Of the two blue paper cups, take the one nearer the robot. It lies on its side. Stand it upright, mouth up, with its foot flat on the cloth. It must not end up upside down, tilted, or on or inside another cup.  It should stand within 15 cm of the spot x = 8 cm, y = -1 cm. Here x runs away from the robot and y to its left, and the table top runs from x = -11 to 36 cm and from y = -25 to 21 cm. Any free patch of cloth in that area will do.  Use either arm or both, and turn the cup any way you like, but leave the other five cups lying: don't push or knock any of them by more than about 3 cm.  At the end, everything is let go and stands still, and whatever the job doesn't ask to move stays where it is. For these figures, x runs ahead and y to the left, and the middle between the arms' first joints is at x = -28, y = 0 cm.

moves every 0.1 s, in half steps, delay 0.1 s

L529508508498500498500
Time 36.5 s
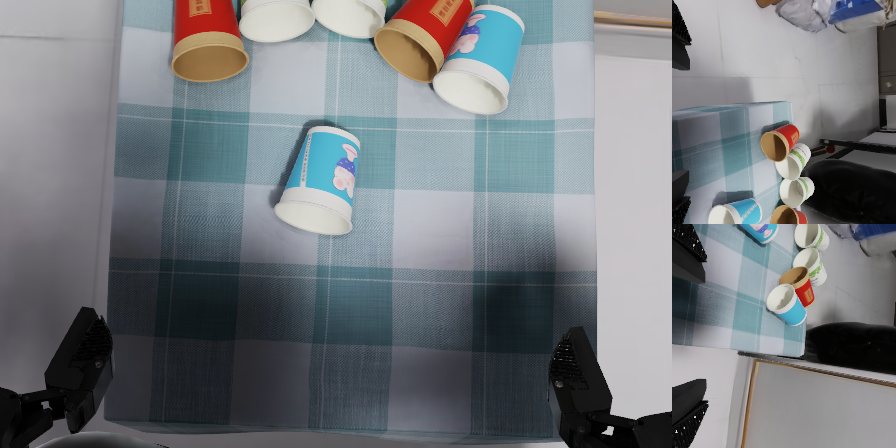C577 R557690275493558581599498511082e563619145 L443691281515559579598498482082e421620153

L556516517496502496500
L545508514e472524529
L544508516498502496500e465524533
L560516517494502497500
L570514522495502494500
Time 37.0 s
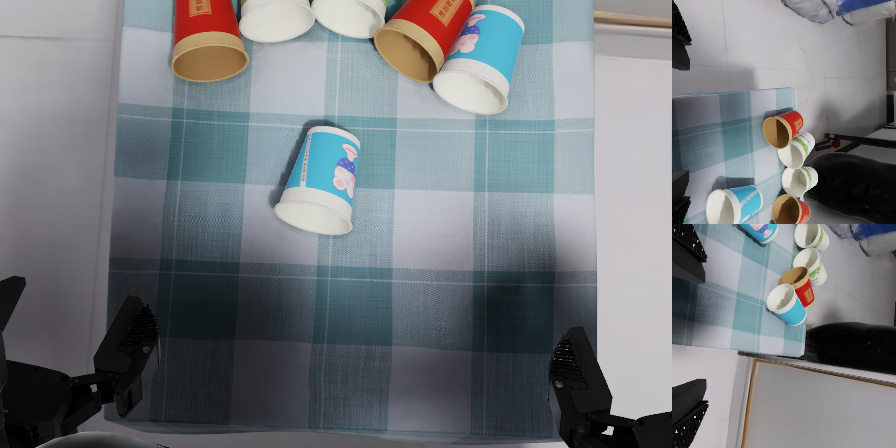C577 R557690275493558581599498511082e563619145 L453695283517562577598496482082e418625158

L568514524495502494500e500544544
L568520524496502496500e494544551
L568516524496504496500
L568520524493504495500
L567520528495502494500
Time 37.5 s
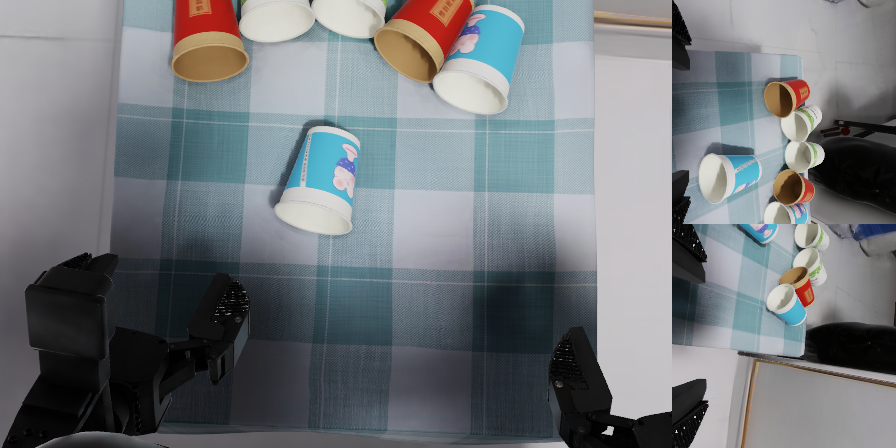C577 R557690275493558581599498511082e563619145 L470700288520565573598491481082e421636169

L565518526495502494500e509536553
L563522527493502495500e503536560
L555524529496504496500
L546520526496504496500
L538516521496502496500
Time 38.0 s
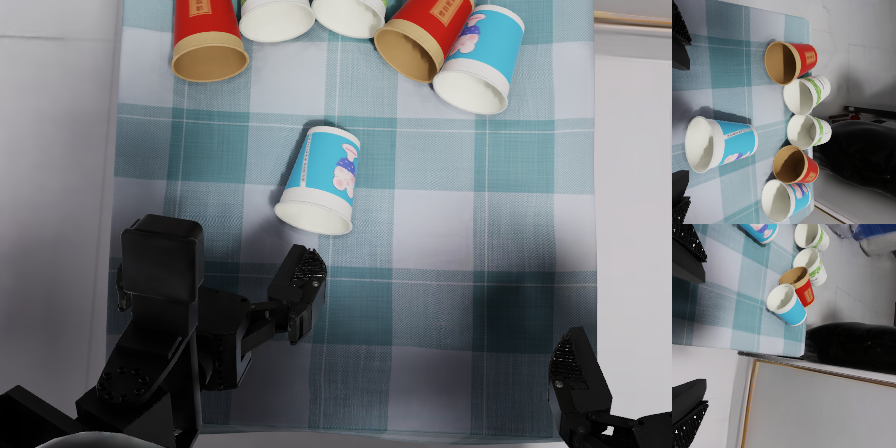C577 R557690275493558581599498511082e563619145 L483705294524567570597486480082e426644180

L528514520496500496500e492516543
L520514516e478512544
L512512517498504498500
L513510511
L509510511
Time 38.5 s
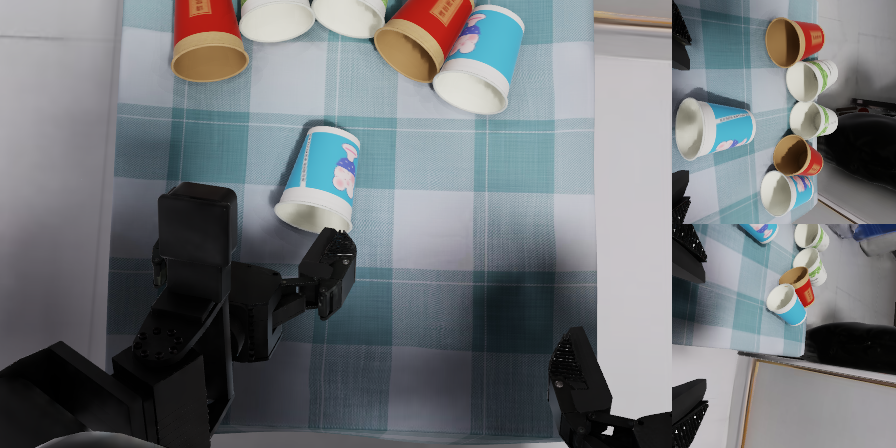C577 R557690275493558581599498511082e563619145 L490709299527570567596483479082e425648189

L509508509498500498500e486506527
L511506509e481504532
L509508511
L509506507
L504502504
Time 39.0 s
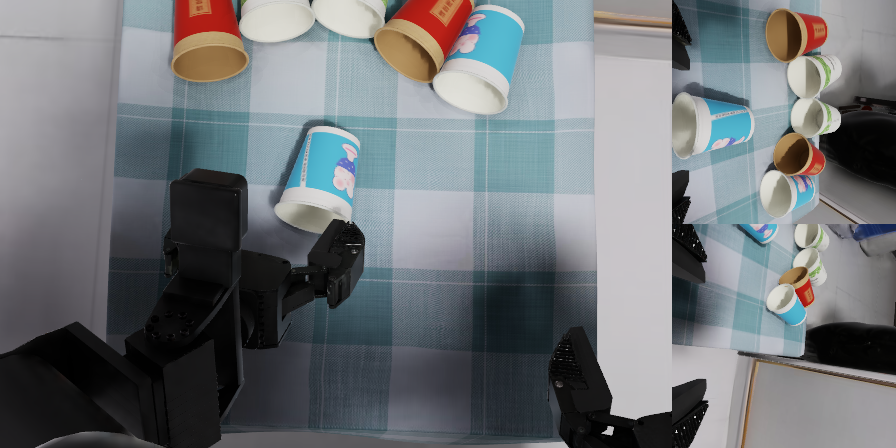C577 R557690275493558581599498511082e563619145 L492712301527570566596482479082e424649194

Le491500511
Le491500509
hold
hold
hold
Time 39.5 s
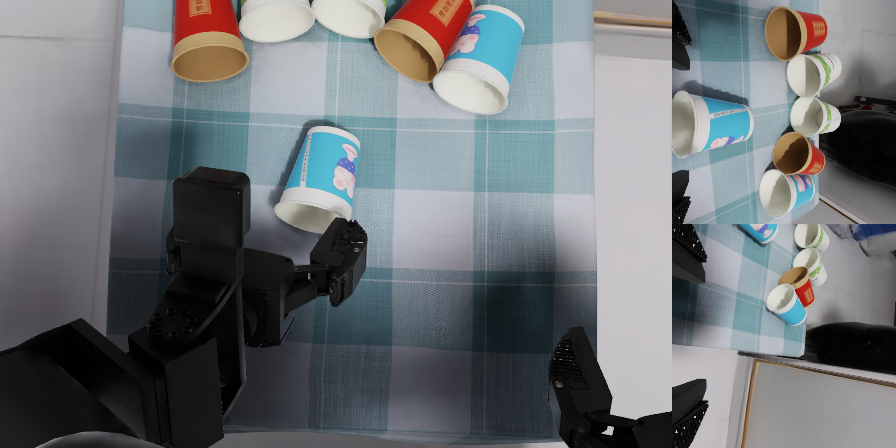C577 R557690275493558581599498511082e563619145 L492712301528570566596482479082e423649196

L509516511498502500500
L516532521
L523540530
L523540532e510510547
L514524523e496504541
L510520523
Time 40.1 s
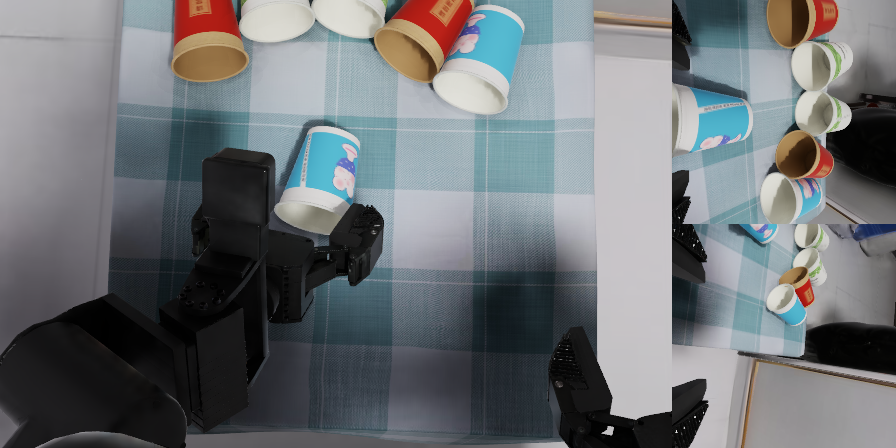C577 R557690275493558581599498511082e563619145 L496720307528571565596481479082e426651203

L510522523
L512520521
L510516517e497500530
L507510511e486500527
L503508510
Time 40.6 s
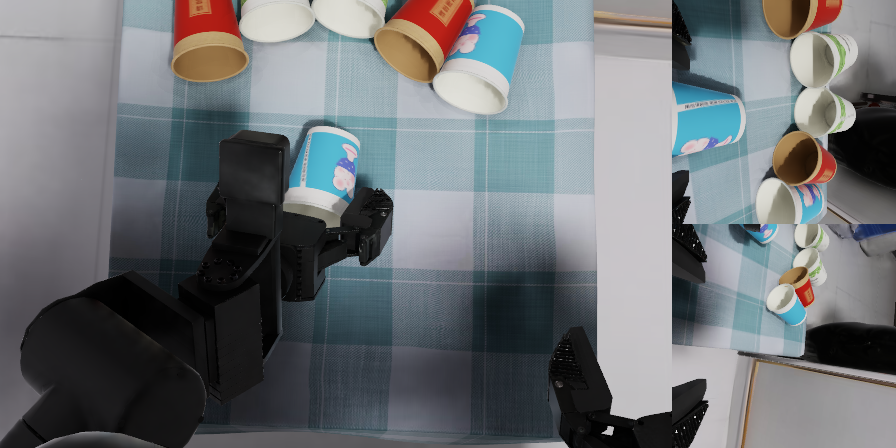C577 R557690275493558581599498511082e563619145 L499725311528571565596481479082e427652209

L505508510
L505510510
L507510509
L507510511e492498525
L505506508e486498525
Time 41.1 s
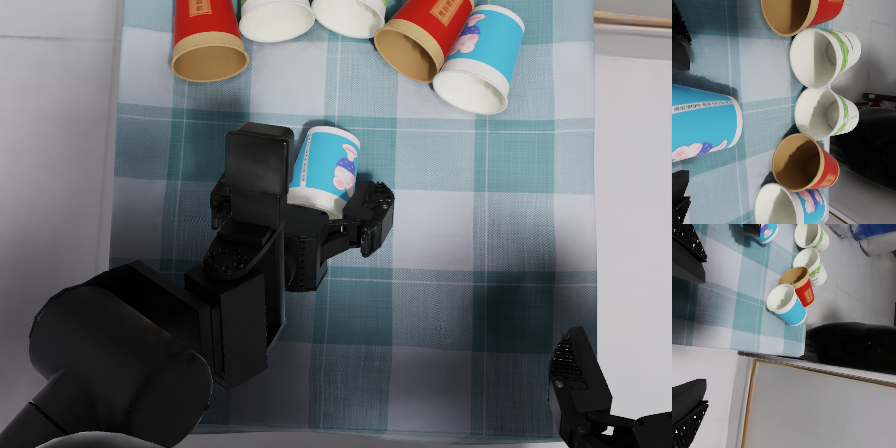C577 R557690275493558581599498511082e563619145 L499728313528571565596481479082e427652213

L500500504
hold
hold
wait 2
L500500500500500498495
L500500500500500498495
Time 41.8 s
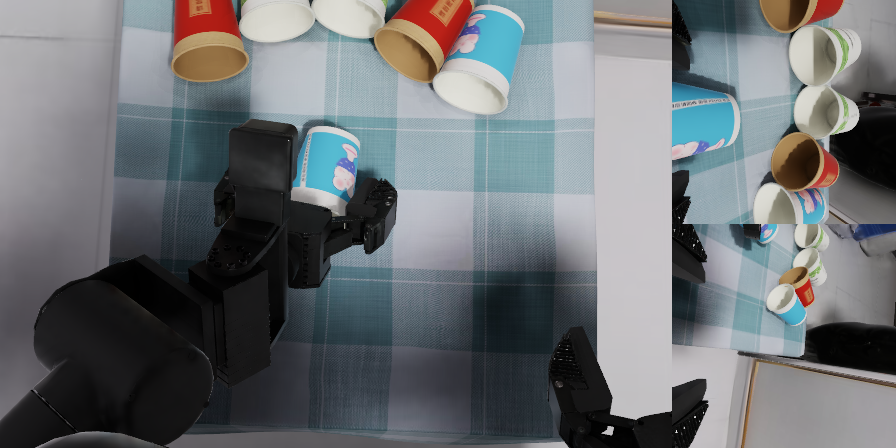C577 R557690275493558581599498511082e563619145 L500728314528571565596481479082e426652216

L500500500500500500495
L500500500500500500490
L500500500500500500490
L500500500500500500490
L500500500500500500490
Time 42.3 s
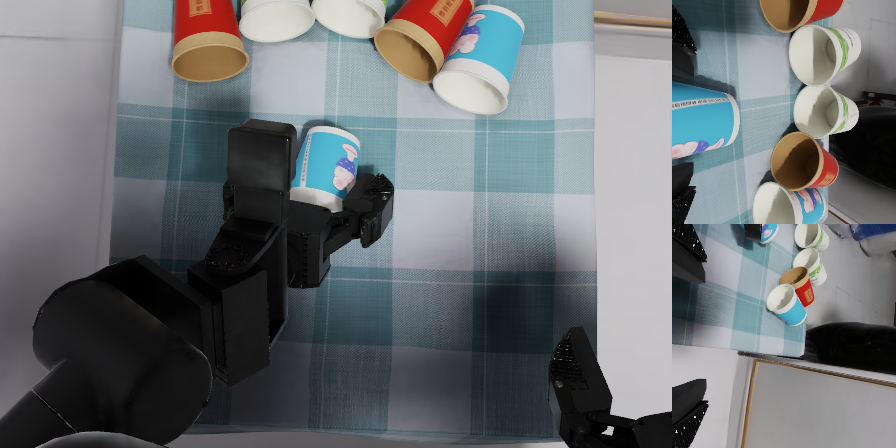C577 R557690275493558581599498511082e563619145 L500728314529570565596481479071e426652216

L500500500500500500490
L500500500500500500490
L500502500500500500490
L498502500500500500490
L498500500500500500495
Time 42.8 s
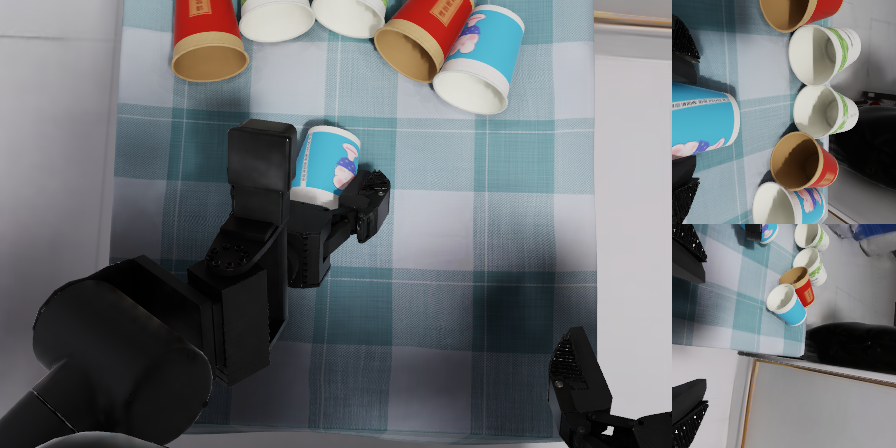C577 R557690275493558581599498511082e563619145 L500728314529570565596481479063e426652216

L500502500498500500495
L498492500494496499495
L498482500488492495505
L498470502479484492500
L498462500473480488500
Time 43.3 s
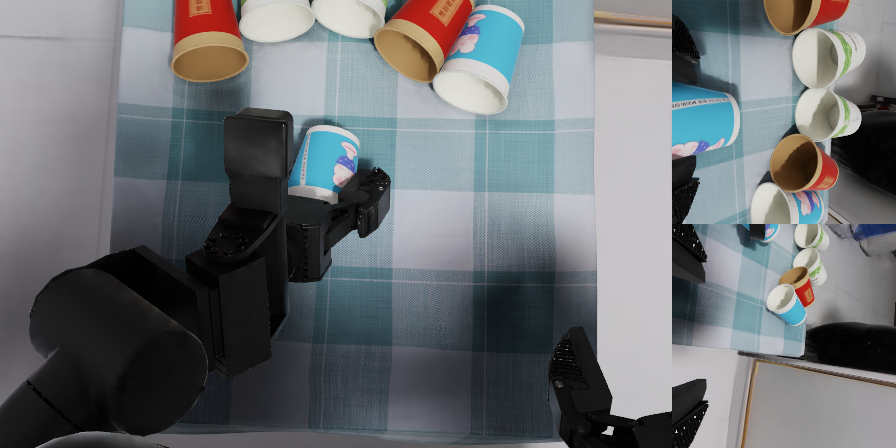C577 R557690275493558581599498511082e563619145 L500726313527575561596478484063e426652216

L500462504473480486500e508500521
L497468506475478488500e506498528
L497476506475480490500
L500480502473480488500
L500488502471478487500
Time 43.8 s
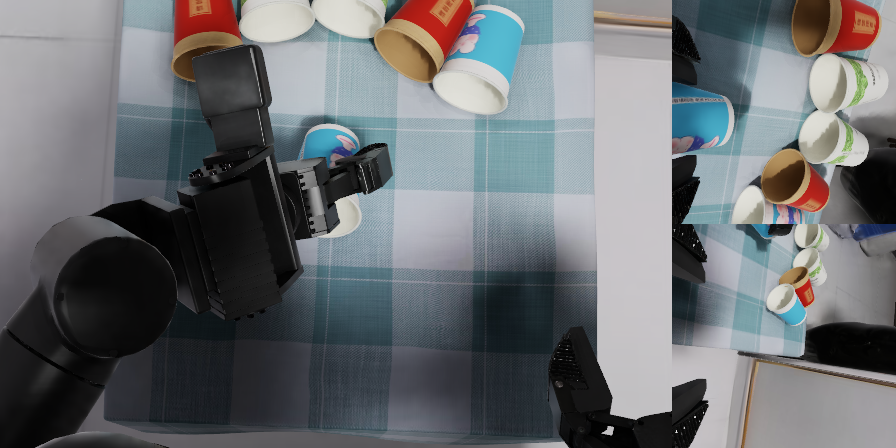C577 R557690275493558581599498511082e563619145 L499719312526586545594467509061e430652220

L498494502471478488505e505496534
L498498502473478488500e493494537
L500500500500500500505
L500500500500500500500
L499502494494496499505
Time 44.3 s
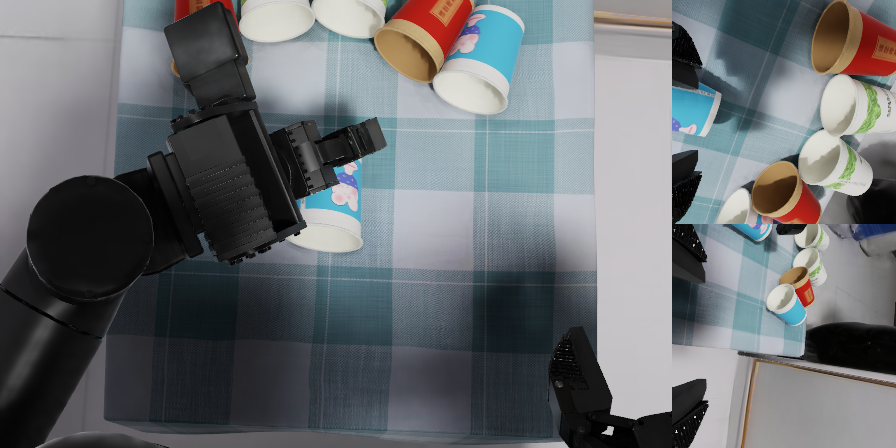C577 R557690275493558581599498511082e563619145 L499717312527590533589464527054e432651225

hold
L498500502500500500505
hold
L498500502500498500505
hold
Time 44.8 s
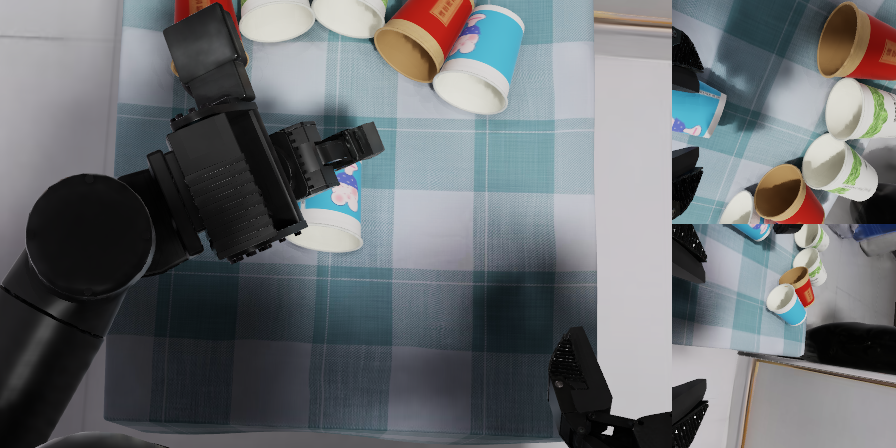C577 R557690275493558581599498511082e563619145 L499718312527591532589464528049e432652225

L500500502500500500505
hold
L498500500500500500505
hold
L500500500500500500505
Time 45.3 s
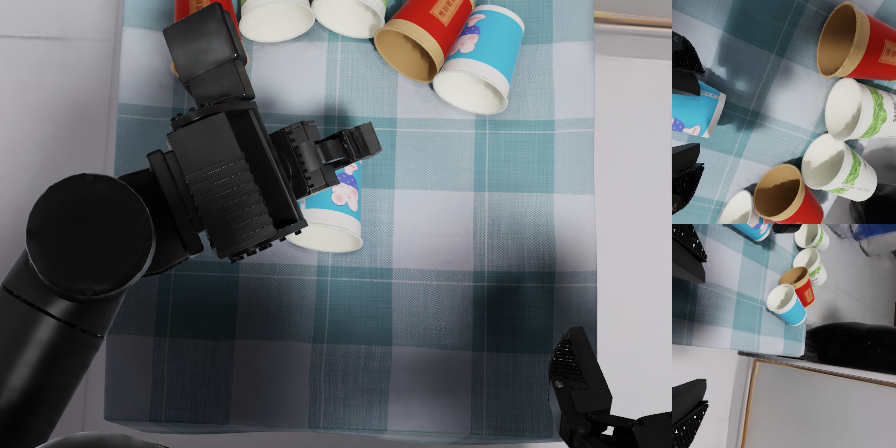C577 R557690275493558581599498511082e563619145 L499717312527591532589464528042e433651225

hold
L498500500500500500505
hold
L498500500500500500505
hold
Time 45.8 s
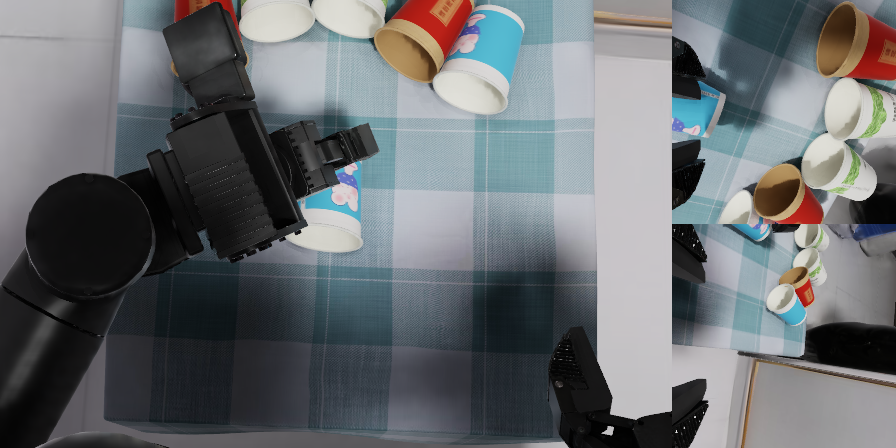C577 R557690275493558581599498511082e563619145 L499717312527591532589464528036e432651225

L500502500498500500505
L500500500
L500500502500498500505
hold
L500500502500500500505
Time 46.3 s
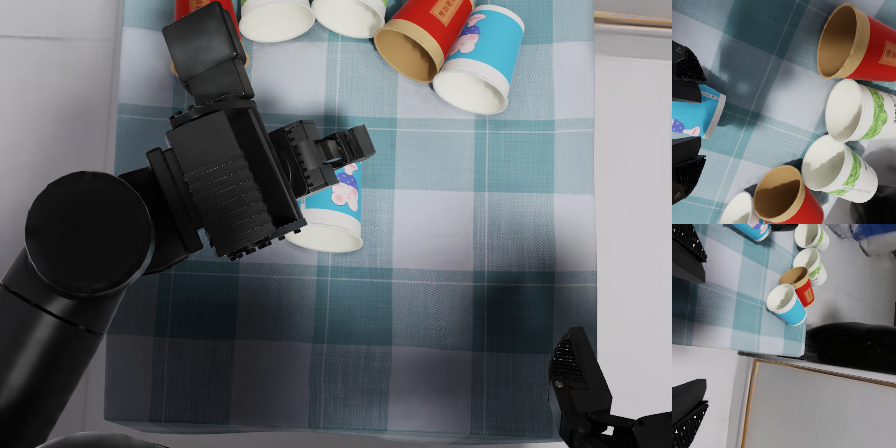C577 R557690275493558581599498511082e563619145 L499718312527591532589464529030e433651226

hold
L500500500500500500505
hold
L500500500500500500505
hold
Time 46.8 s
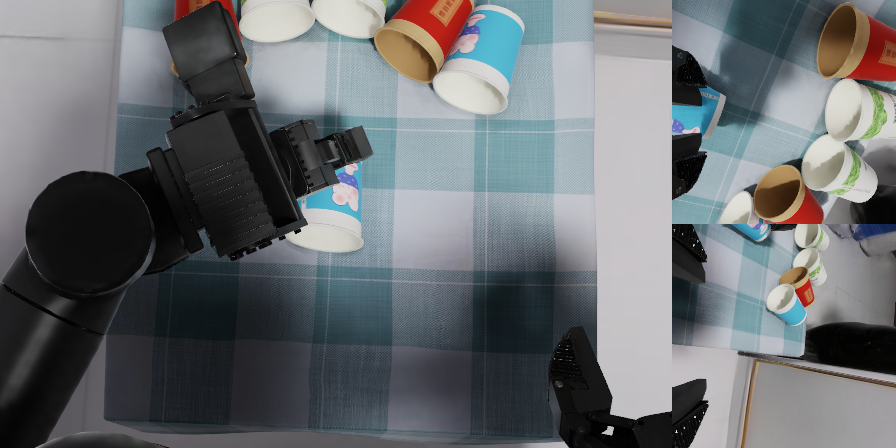C577 R557690275493558581599498511082e563619145 L499718312527591532589464529024e433651226

L500500502500500500505
hold
L500500500500500500505
hold
L500500500500500500505
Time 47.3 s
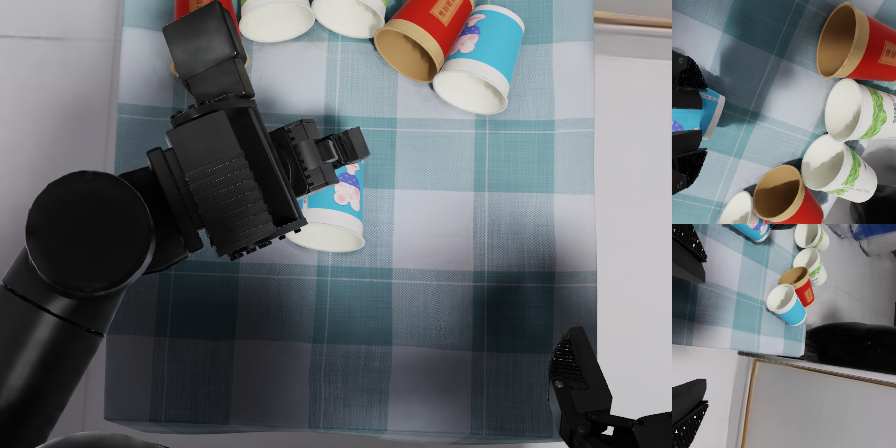C577 R557690275493558581599498511082e563619145 L499718312527591532589464529019e433651226

hold
L500500500500500500505
hold
L500500500500500500505
hold
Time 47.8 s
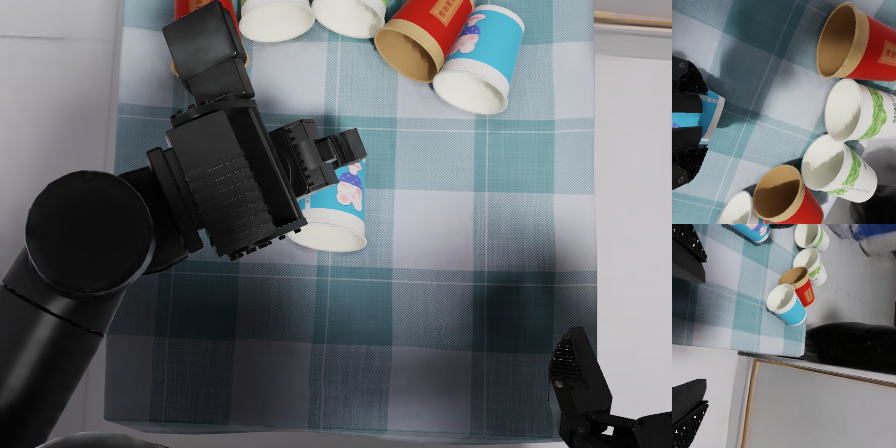C577 R557690275493558581599498511082e563619145 L499718312527591532589464529012e433651226

L500500500500500500505
hold
L500500500500500500505
hold
L500500500500500500505
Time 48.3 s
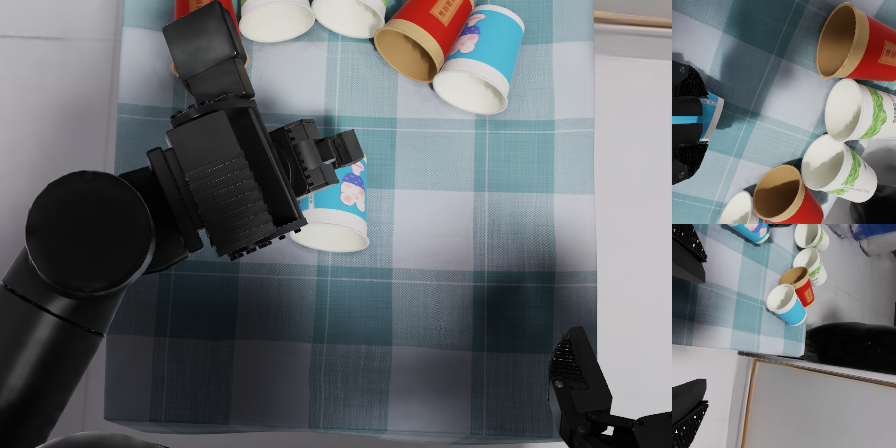C577 R557690275493558581599498511082e563619145 L499718312527591532589464529006e433651226

hold
L500500500500500500505
hold
L500500500500500500505
hold
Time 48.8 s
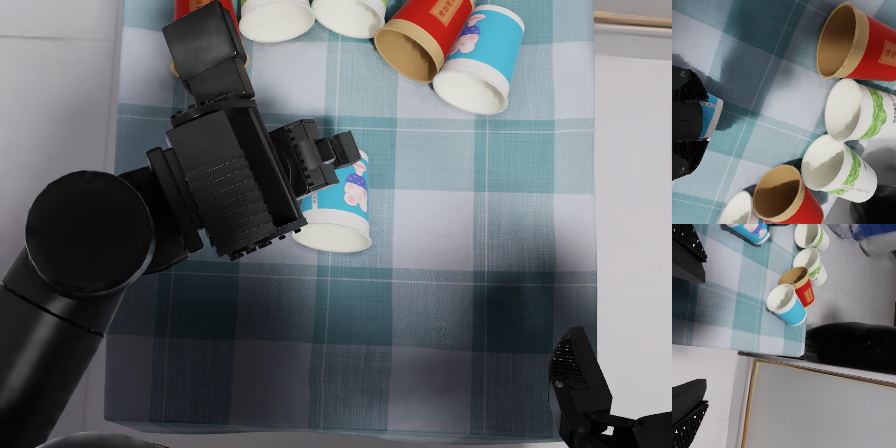C577 R557690275493558581599498511082e563619145 L499718312527591532589464529000e432651225

L500500500500500500505
L500492500508504503540
L500484500517508507540
L504486496523512510540
L503488494527514514540e455494490
L505498490529516513540e451494492
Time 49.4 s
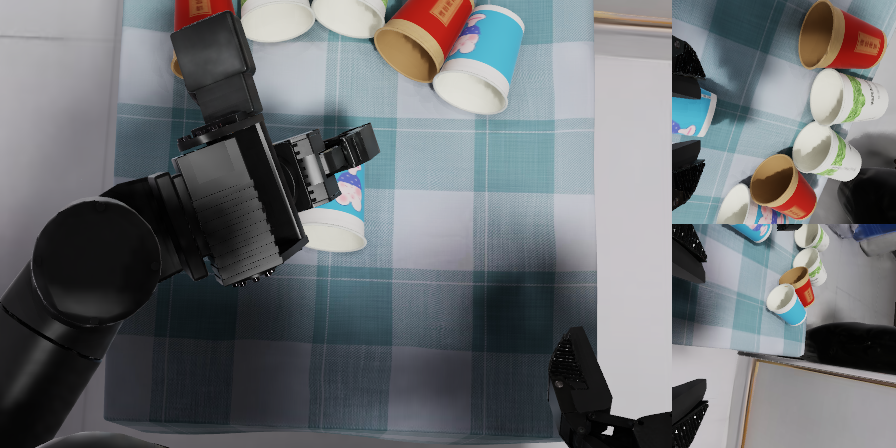C577 R557690275493558581599498511082e563619145 L499714313524587542592466519043e429651223

L505506490531518515533
L507518487529518515520
L509528483527516514509
L507538485523512512500
L507542485515510509500
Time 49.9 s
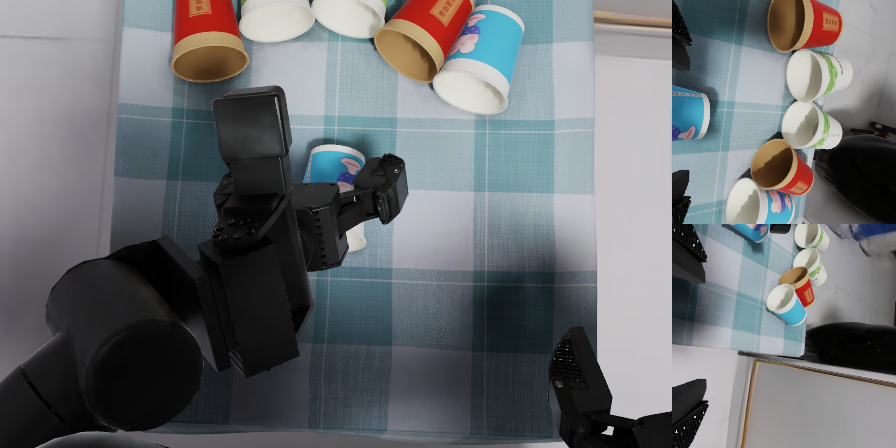C577 R557690275493558581599498511082e563619145 L500717312521575563597476497082e422651220

L505536488511508507500
L503526492510506505500
L503518492504504502500
L503516494
L504514498
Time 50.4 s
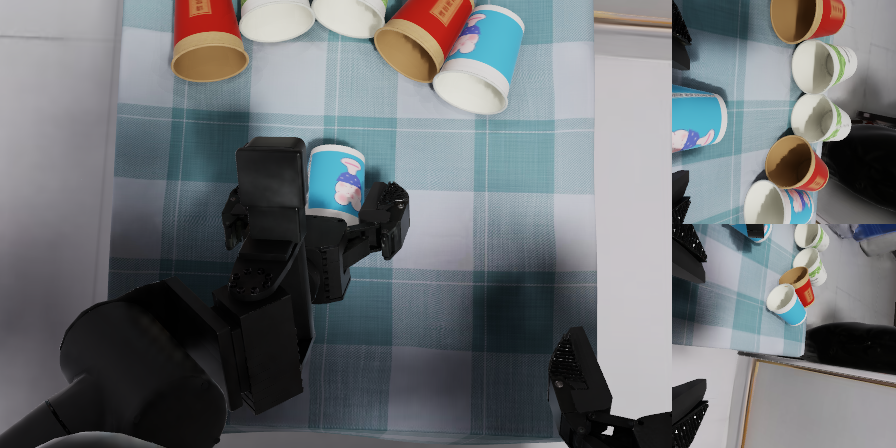C577 R557690275493558581599498511082e563619145 L501724311521571567598480490082e422651218

L504516500
L506514501e501500512
L504514502e501498514
L502510502
L502506500
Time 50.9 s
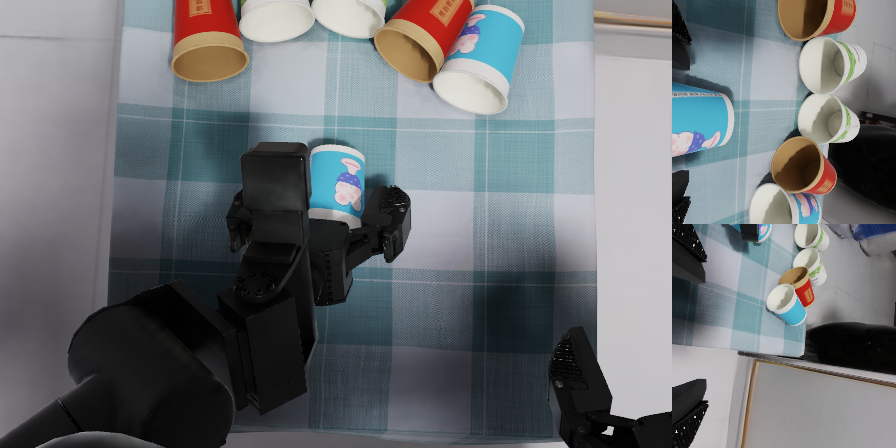C577 R557690275493558581599498511082e563619145 L501727311521571567598480490082e423651219

hold
L504498500
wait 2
L502498500502500500495
L502498500502500500495
L502502500500500502495
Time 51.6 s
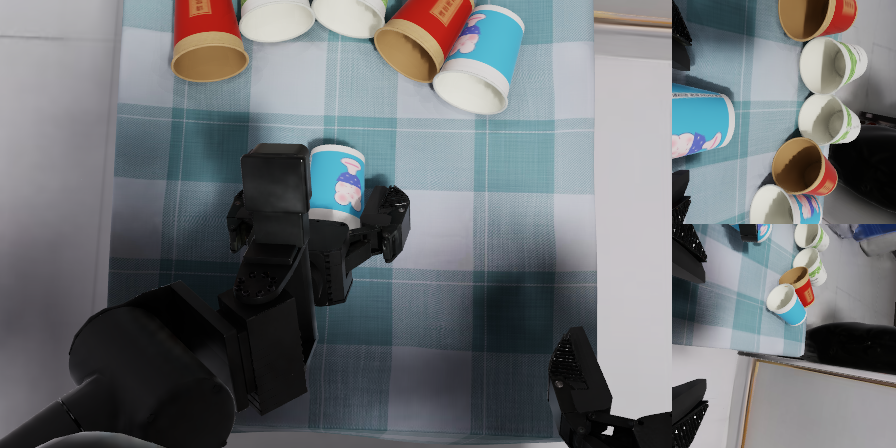C577 R557690275493558581599498511082e563619145 L501728311521570568598480490081e423651219

L502502498500500502490
L502500498500502500490
L500500500500500500490
L500502500500500500490
L500502500500500500490
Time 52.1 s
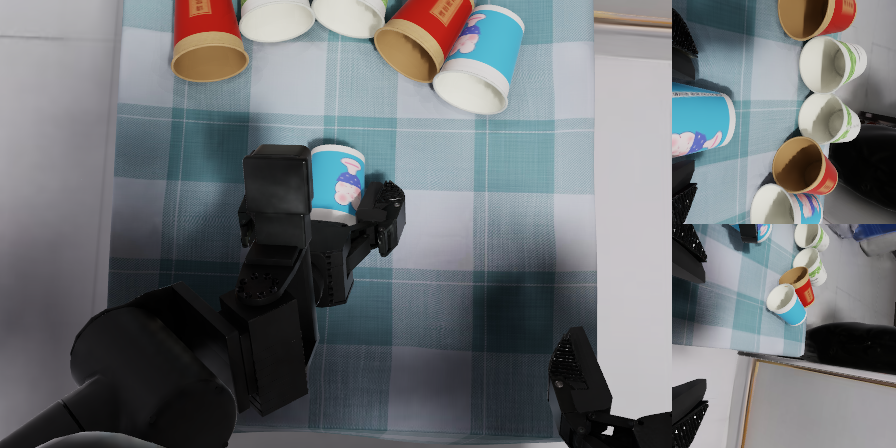C577 R557690275493558581599498511082e563619145 L501728311521571568598481490068e423651219

L500500500500500500490
L500500500500500500490
L500500500500500500490
L500500500500500500495
L500500500500500500495
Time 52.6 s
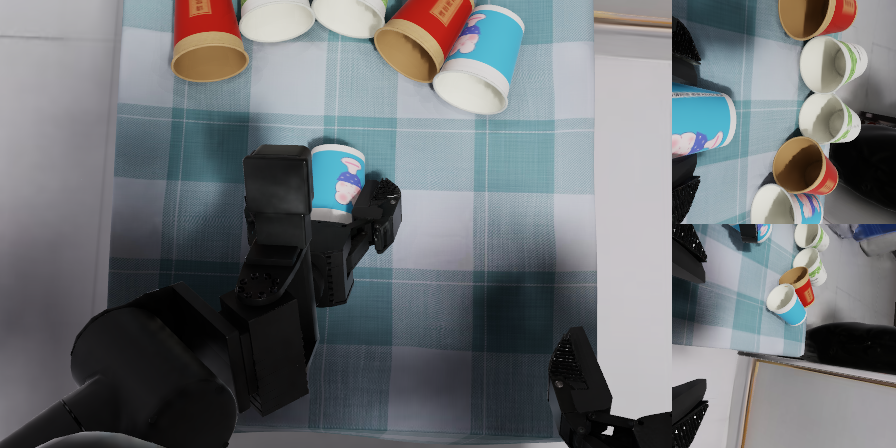C577 R557690275493558581599498511082e563619145 L501728311521571568598481490061e423651219

L500490500494496497495
L500480498488492495505
L498468502479486492500
L498462500473482488500
L500460504473480484500
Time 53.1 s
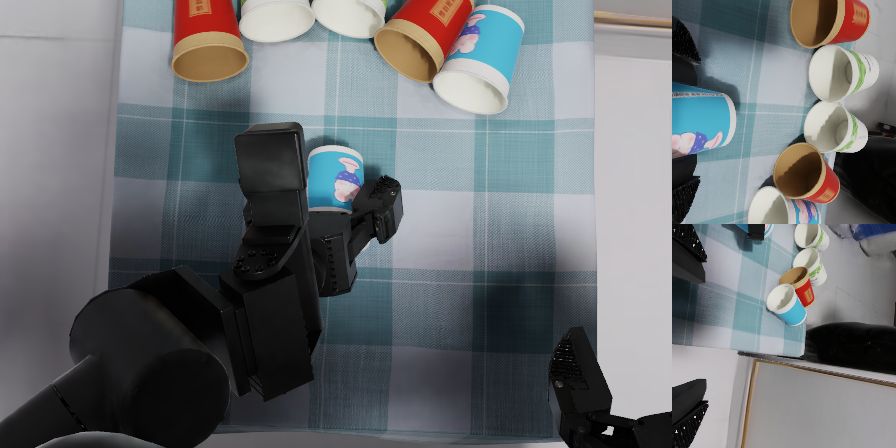C577 R557690275493558581599498511082e563619145 L501725309519577561597477498061e424651220

L498468504473480484500
L498478504471480487500e510498525
L500482504471480487500e511498529
L498490504473482488500
L498496502471482488500
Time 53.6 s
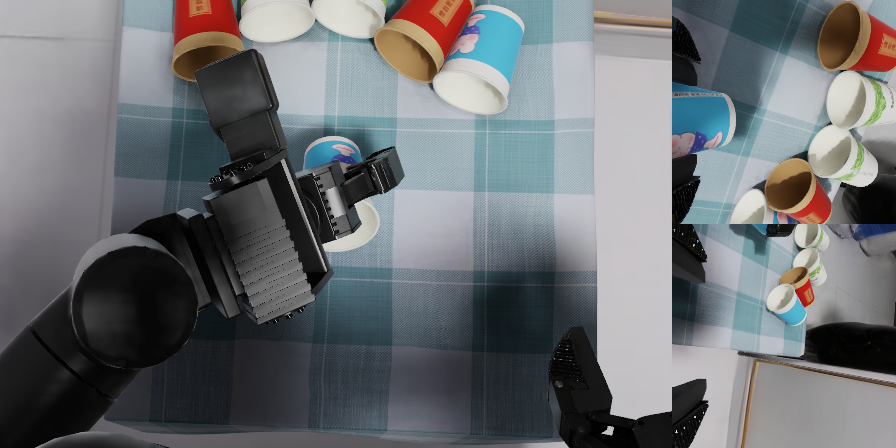C577 R557690275493558581599498511082e563619145 L501718308521589540591468525061e427651224

L500500500471480487500
L500500502471480487500
L500502498469480487500e499492532
L500500500471480487500e491490537
L498502500471482490500
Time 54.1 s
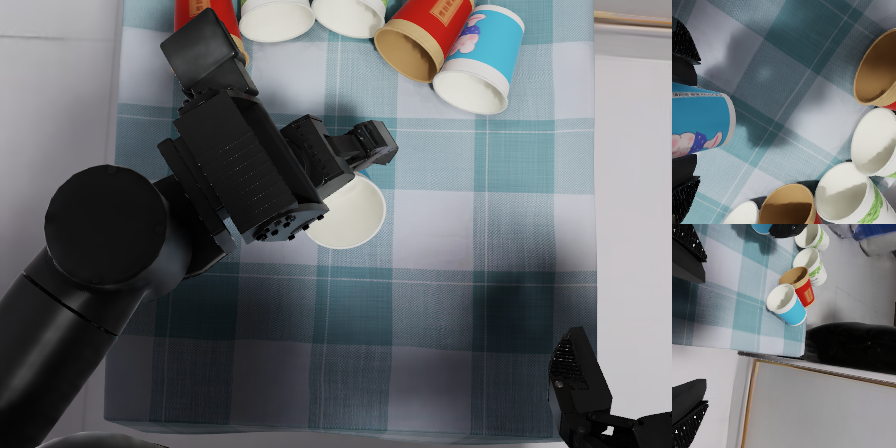C577 R557690275493558581599498511082e563619145 L502718307527594520582467547061e431651229

L502502496471482488500
L502500500471480487500
L500502498471478487500e491488533
L502504500471478487500e485486537
L498510498471482490500
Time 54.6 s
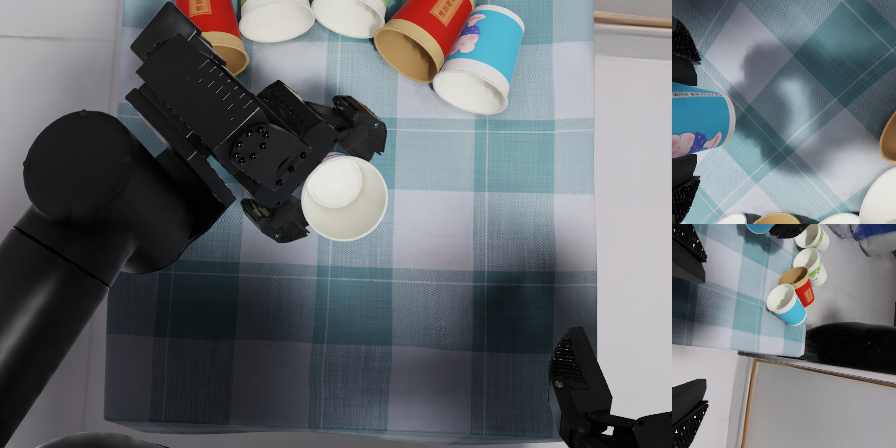C577 R557690275493558581599498511082e563619145 L503719305538593497566475571061e432649236

L502512496469482489500
L504510498469482487500
L500512500473482488500e495486533
L500512502477484490500e487484533
L496514498482490496500
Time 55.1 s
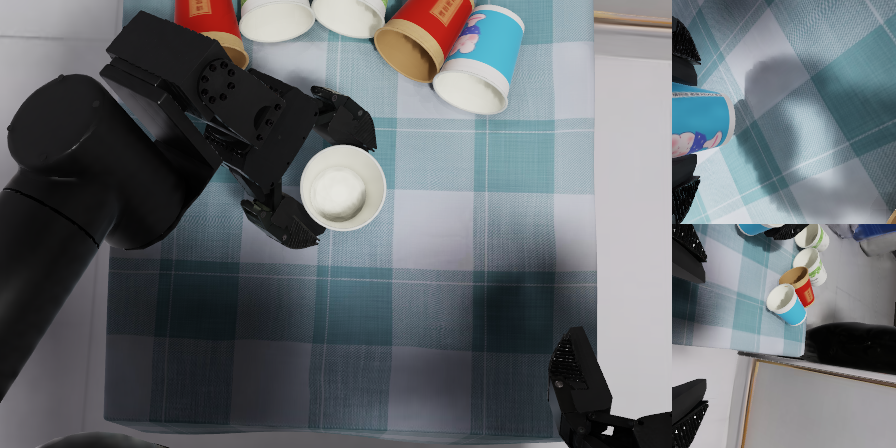C577 R557690275493558581599498511082e563619145 L503722304549585480552490585061e433646243

L500512498482490496500
L504510498481488492500
L502506502488490495500e490486523
L500502502496496498500e483488518
L496502500
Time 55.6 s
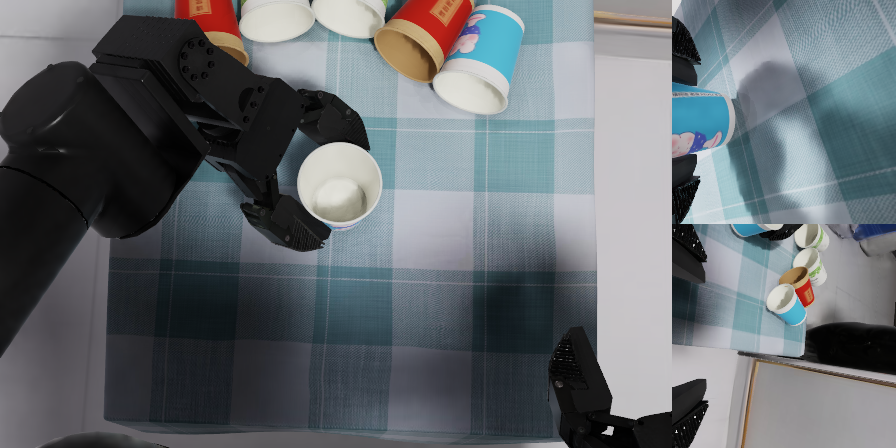C577 R557690275493558581599498511082e563619145 L504724303556579473543500590061e433644248

hold
hold
hold
L500506500
L500512500
L502510500
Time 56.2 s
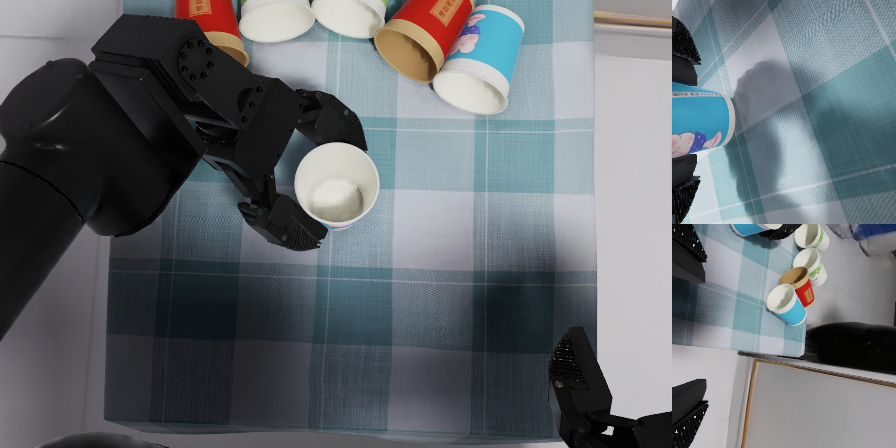C577 R557690275493558581599498511082e563619145 L503725304555579473544500590061e432643249

L502508500e491490515
L502508500e487488517
L494510501
L498510500
L500508500
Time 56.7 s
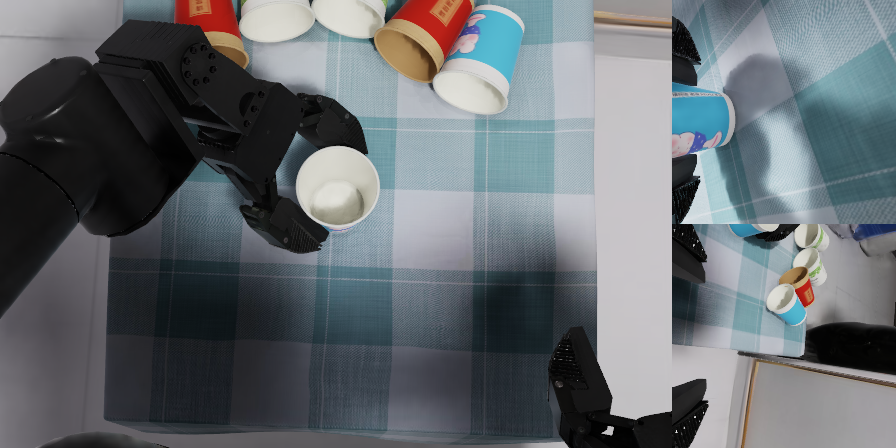C577 R557690275493558581599498511082e563619145 L503727304555579473544500590061e431641252

L500500500
L500500500
hold
hold
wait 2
L500500498500500500522
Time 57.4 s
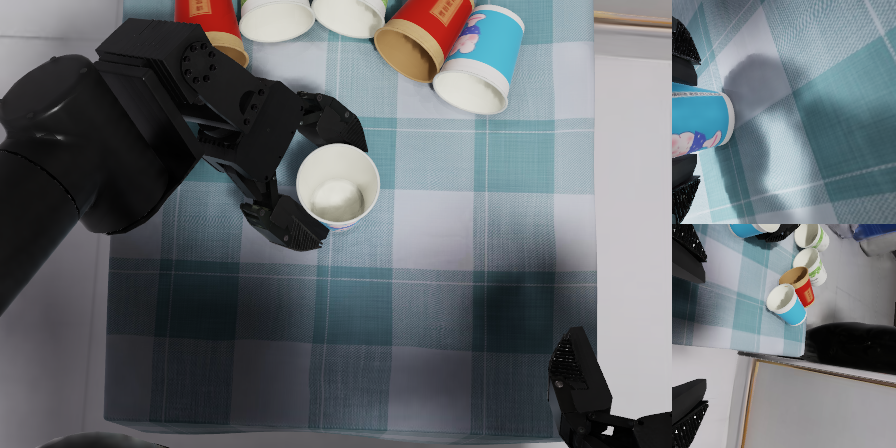C577 R557690275493558581599498511082e563619145 L503728304555579473544499590060e431641252

L500500498500500500522
L500502498500500500518
L498502498500500500508
hold
hold
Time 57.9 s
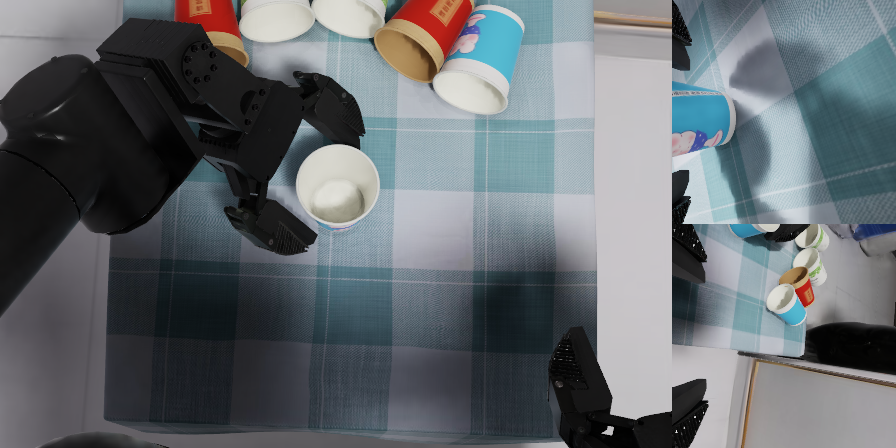C577 R557690275493558581599498511082e563619145 L504727304556579473544499590082e431641252

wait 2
L486484505
L475466512
L460444524
L454432526
L454436526
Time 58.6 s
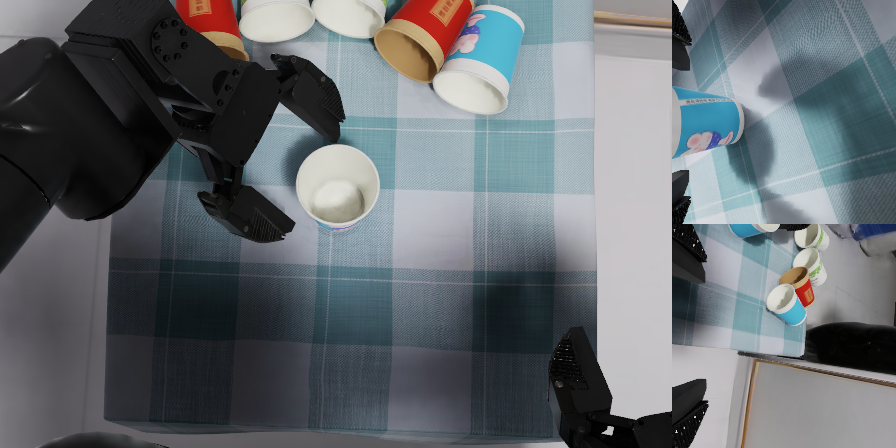C577 R557690275493558581599498511082e563619145 L498719306555579473545500590082e425640251

L460442522e457482508
L479468512e473486508
L493490507
hold
hold
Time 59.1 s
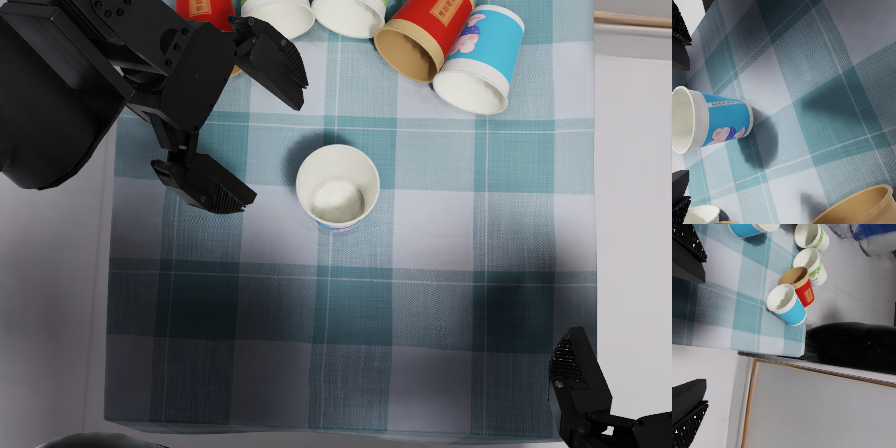C577 R557690275493558581599498511082e563619145 L491711310555579473544499590082e418638252

hold
hold
hold
hold
hold
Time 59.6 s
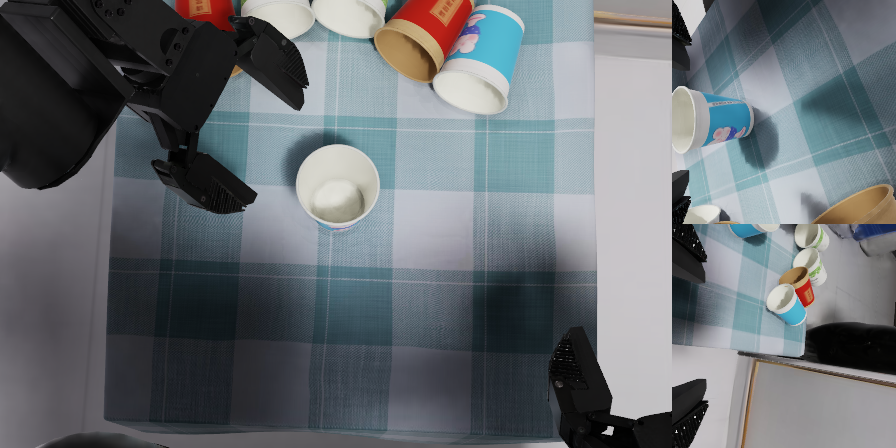C577 R557690275493558581599498511082e563619145 L491711310555579473544499590082e418638252

hold
hold
hold
hold
hold
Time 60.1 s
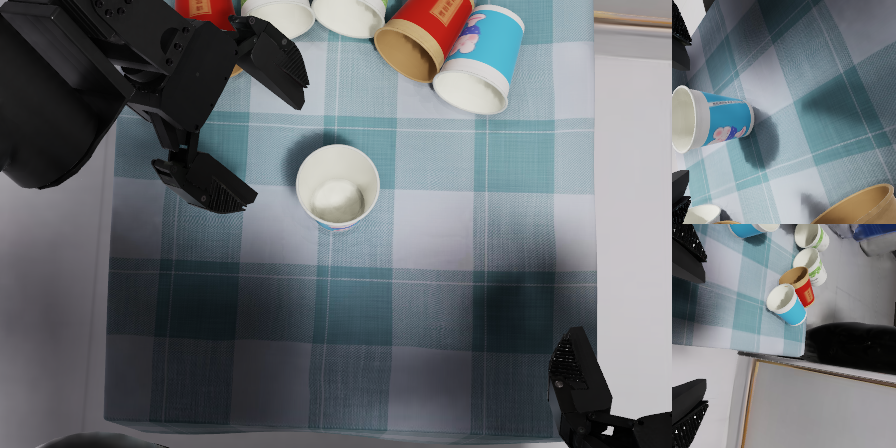C577 R557690275493558581599498511082e563619145 L491710310556579473544499590082e418638252

hold
hold
hold
hold
hold
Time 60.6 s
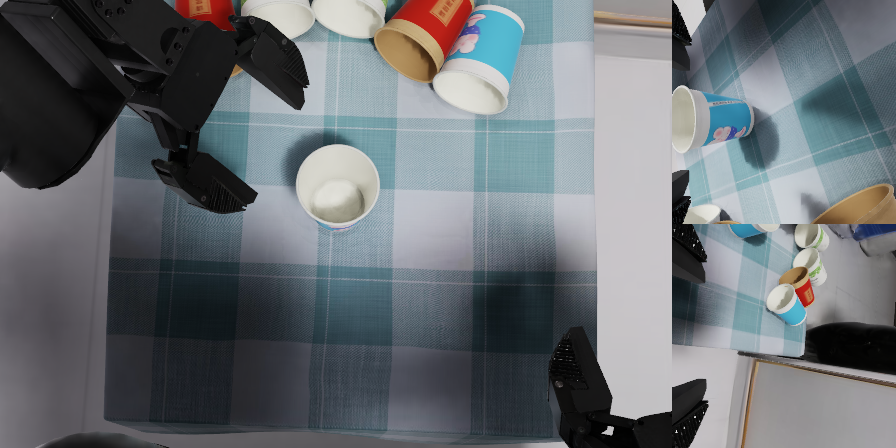C577 R557690275493558581599498511082e563619145 L491710310556579473544499590082e418638252

done
